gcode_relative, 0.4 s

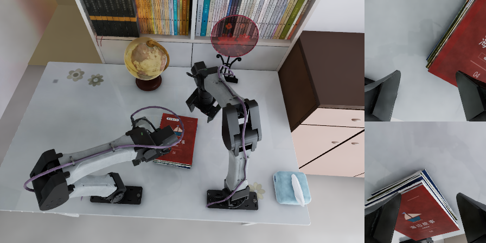R 346 -99 89, 10 -10 -99, -59 -81 3, 87. L 150 105 97, 45 19 -87, 43 -90 2, 87. Camera -145 -27 917, 48 1 -88, 4 -100 1

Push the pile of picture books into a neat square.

T1 G91 G1 X-69.3 Y-16.9 Z-1.5 A1.4 B2.0 C-30.6 S87.0
T2 G91 G1 X67.4 Y15.8 Z-3.3 A-7.0 B11.4 C32.3 S87.0
